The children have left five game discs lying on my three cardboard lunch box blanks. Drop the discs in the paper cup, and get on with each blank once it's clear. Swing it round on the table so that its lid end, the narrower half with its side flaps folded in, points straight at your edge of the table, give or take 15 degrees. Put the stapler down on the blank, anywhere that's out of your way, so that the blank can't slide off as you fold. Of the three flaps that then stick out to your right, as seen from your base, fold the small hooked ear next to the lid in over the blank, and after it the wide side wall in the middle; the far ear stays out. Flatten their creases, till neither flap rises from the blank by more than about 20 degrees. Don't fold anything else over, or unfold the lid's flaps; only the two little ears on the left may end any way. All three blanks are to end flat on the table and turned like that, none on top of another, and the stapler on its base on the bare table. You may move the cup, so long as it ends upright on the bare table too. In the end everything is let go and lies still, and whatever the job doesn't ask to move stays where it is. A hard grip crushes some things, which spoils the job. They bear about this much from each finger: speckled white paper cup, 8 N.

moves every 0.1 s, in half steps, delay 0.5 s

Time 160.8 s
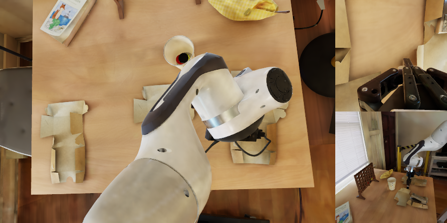C574 R474711282447585500415447501001e463575206

R470476494
R466468492501500493499
R460468490503500489499
R459470486502500483499
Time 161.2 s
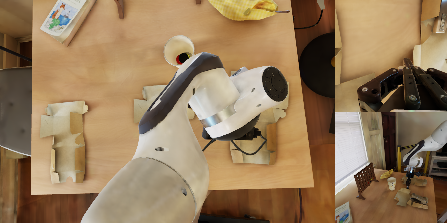C574 R471711283446584499416446501001e462575206

R459478483502502480499
R457484481501502479499
R458492480502502480499
R463498481502500480499
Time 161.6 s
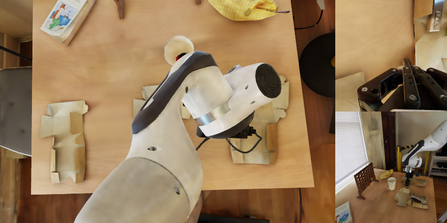C574 R467709284446584499416446501001e461574206

R467506480502500483499
R471512481501500484499
R480520484501502487499
R487524485503502489499
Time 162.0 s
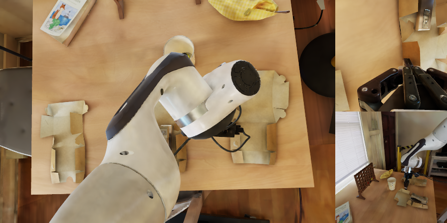C574 R460707285452587499413452501001e456571204

R494530486503502491499
R498534487503502491499
R500528492503502494499
R501528490503502494499
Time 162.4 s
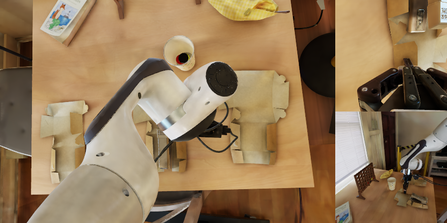C574 R454709284456590498410456501001e452569203

R501528490503502494499
R501528490503502494499
R501528490503502494499
R501528490503502494499
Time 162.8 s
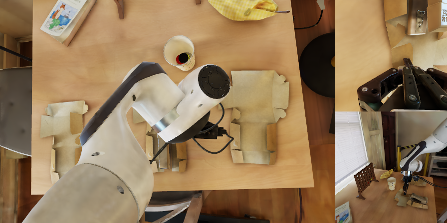C574 R453711283457590499410457501001e451570203

R501498490502502483499
R504468490503502470499
R499440480503500456532
R492410470503500448532
R476402444503500448540
R467404422506502450540
R469434416506502464534
R477460420505502477525
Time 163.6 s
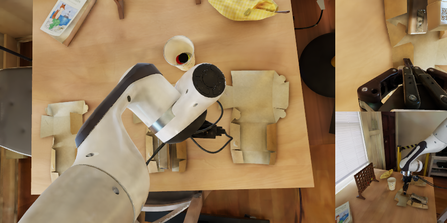C574 R454709284465594498406465501004e448567201

R490478432505502486516
R501488446504500490507
R503490456505500491500
R499488463506500494500
